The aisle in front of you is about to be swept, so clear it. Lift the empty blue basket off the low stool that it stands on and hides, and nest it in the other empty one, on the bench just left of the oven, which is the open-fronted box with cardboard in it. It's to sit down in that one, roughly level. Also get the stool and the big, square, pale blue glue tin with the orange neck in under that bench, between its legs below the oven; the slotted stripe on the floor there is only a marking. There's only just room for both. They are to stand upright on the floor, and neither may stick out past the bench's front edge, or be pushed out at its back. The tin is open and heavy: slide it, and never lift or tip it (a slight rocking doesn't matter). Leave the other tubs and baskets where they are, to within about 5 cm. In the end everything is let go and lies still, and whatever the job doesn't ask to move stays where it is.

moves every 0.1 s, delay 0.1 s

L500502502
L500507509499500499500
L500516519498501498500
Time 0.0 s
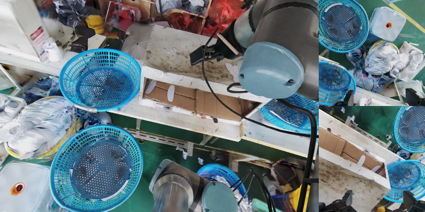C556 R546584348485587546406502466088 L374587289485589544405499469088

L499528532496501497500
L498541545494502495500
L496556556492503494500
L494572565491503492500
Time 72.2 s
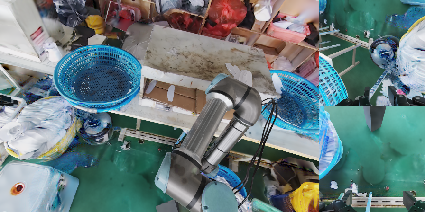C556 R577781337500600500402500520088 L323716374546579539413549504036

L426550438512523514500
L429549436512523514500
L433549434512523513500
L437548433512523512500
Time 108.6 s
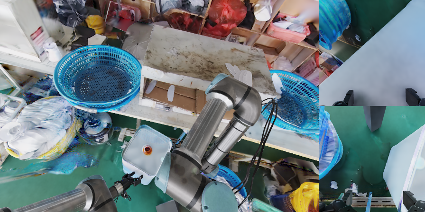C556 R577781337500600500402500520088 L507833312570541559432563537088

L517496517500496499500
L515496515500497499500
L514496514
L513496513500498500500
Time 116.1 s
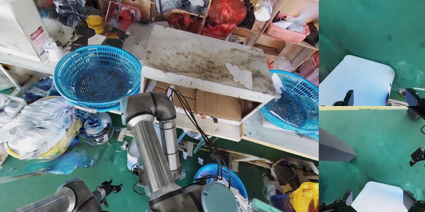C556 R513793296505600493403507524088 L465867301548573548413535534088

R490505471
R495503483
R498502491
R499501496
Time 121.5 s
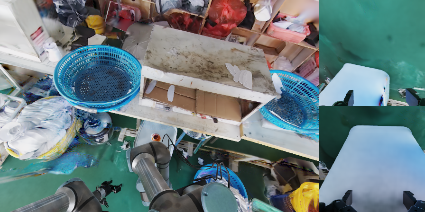C556 R525847337517575564404500526088 L464868301548573548413535534088

R508497510
R507497509501497500500
R506497508
R505497507
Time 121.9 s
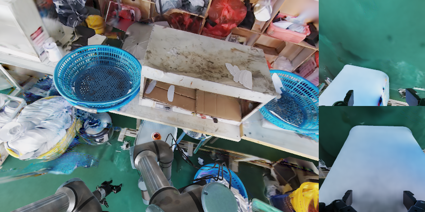C556 R527847338516575564403500524088 L464868301548573548413535534088

R505498507
R504498507500498500500
R504498506
R504498506
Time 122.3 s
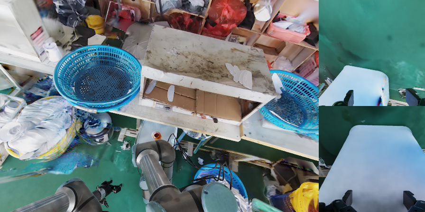C556 R528847340515575565403500523088 L464868301548573548413535534088

R503498505
R503498506501499500500
R503497506
R502497506
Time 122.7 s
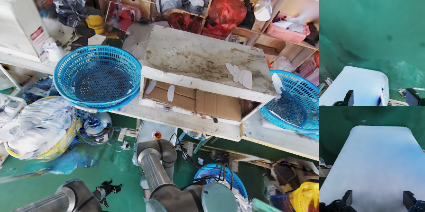C556 R529847340515575565402500522088 L464868301548573548413535534088

R502497506501498500500
R502498505
R503498505
R503498505
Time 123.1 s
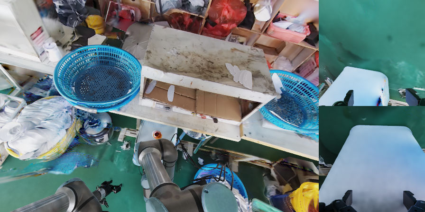C556 R530846341514575565402500521088 L464868301548573548413535534088

R503498504
R503498504
R502498504
R502498503
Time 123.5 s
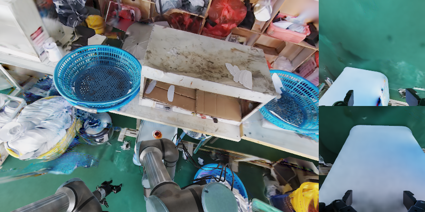C556 R530846342514575565402500520088 L464868301548573548413535534088

R501499503
R501499502
R500498502
R500500500
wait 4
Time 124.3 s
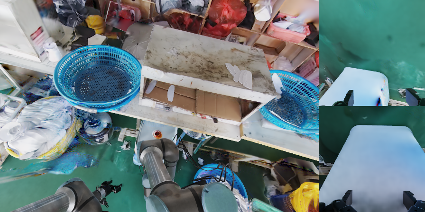C556 R531846342514575565402500520088 L464868301548573548413535534088

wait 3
R500499502
R501499503499499501500
R501498506
R502498508
R502497512
R502496515
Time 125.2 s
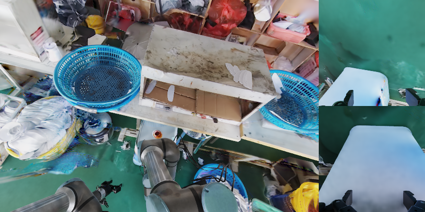C556 R531846343513575565402500520088 L464868301548573548413535534088

R503496519
R503496522
R504496521
R504496523
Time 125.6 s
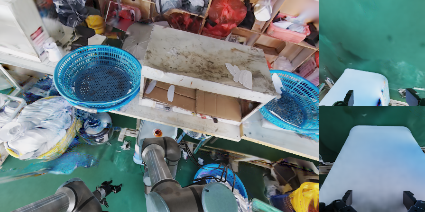C556 R531845346512575565402499519088 L464868301548573548413535534088

R504495525
R504496523
R504496525
R504496525
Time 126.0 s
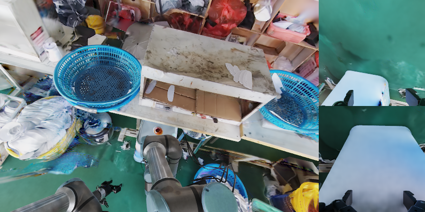C556 R532845351512575565402499519088 L464868301548573548413535534088

R504496523
R504496524
R505495525501500499500
R504496523
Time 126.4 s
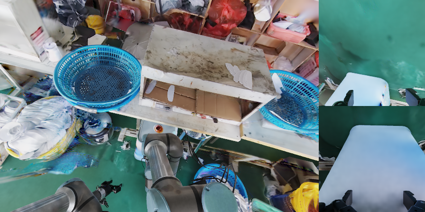C556 R533844355512575565402499519088 L464867301548573548413535534088

R505495525
R505495525502500500500
R504496524
R504495525
